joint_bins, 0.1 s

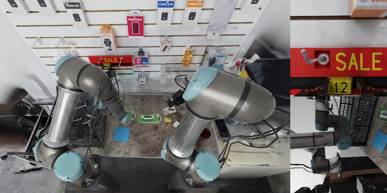R joints 61 -78 115 -59 -56 -257, 341 -171 375, -40 86 -31, 13 -28 -95, 52. L joints 59 -43 125 -262 -59 -180, 650 233 376, 100 0 0, 0 -100 0, 51. Camera -128 -32 1162, 55 0 -83, 0 -100 0

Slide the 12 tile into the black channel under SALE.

128 128 128 128 128 128 151 126 128 127 129 130 128 147
